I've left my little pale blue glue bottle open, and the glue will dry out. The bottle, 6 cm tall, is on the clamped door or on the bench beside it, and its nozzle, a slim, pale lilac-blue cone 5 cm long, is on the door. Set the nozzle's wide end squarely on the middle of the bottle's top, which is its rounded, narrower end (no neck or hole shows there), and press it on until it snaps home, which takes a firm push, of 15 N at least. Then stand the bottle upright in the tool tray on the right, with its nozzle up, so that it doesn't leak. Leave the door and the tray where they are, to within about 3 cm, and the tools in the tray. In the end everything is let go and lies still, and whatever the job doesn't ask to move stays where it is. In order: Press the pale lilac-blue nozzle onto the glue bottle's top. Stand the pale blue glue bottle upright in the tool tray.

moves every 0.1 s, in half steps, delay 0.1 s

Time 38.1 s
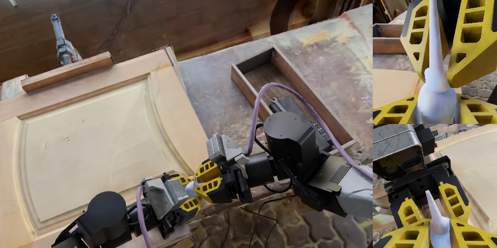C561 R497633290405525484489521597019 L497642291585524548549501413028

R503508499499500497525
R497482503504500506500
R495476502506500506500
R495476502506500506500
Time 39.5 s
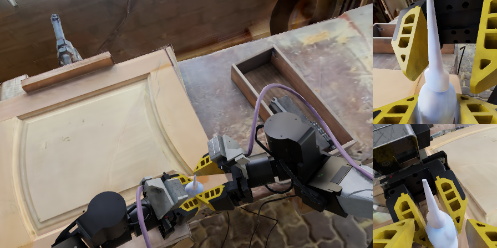C561 R498634290405526485491521597046 L497642291584524548549500413028

hold
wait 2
R504498499498498499510 L500500500500500500537
R508492501498498499510 L500500500500500500537
R518484502499498497506 L500498500500500500530
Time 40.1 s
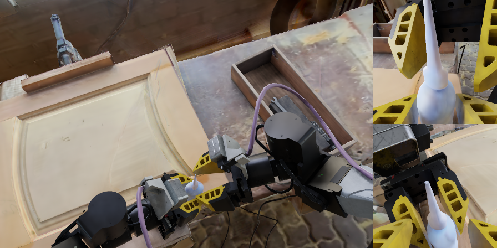C561 R498634290405526485491521597053 L497643291584526547549500413048

R525476500 L503482503504500495500
R528476499499502485500 L492472497506500494500
R525480496497504473500 L484466492507500492500
R522488493495508458500 L460454480507500492500
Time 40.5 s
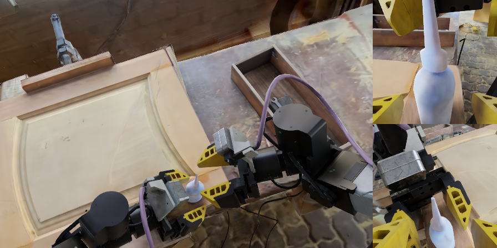C561 R500628291405527487492519598056 L496646290584529547549499413064

R522500497495514447500 L445432468507500492500
R522518493492514442500 L432414464507500492500
R523532489491514442500 L435394469510500491500
R523538489489514445500 L442384471512502489500
